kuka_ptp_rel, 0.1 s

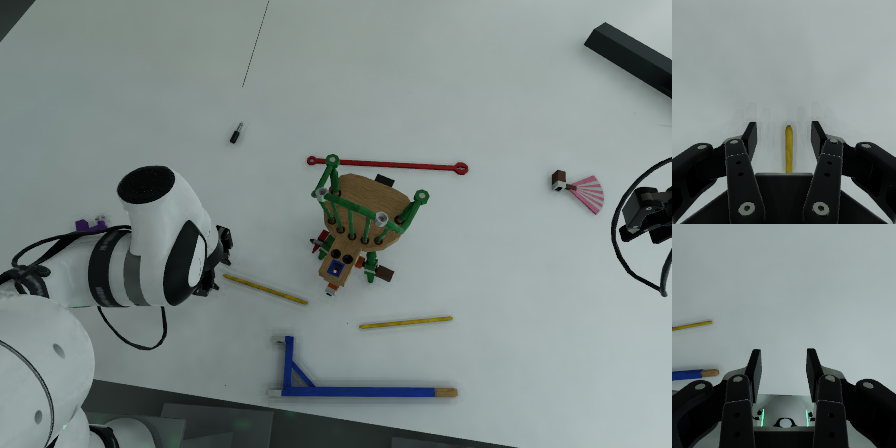R joints 9 -29 -6 -130 -4 103 3, 409 -383 311, 0 0 -100, 5 -100 0, 38. L joints 38 -26 -68 -157 -40 140 -71, 354 277 26, 0 1 -100, 98 -19 -1, 54. Camera 140 8 756, 45 5 -89, 14 -99 1

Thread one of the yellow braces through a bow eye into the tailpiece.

R: GRIP(38.8)
L: PTP_REL {A1 0.34, A2 0.33, A3 -0.43, A4 -0.05, A5 0.04, A6 0.44, A7 -0.06}
L: GRIP(53.6)
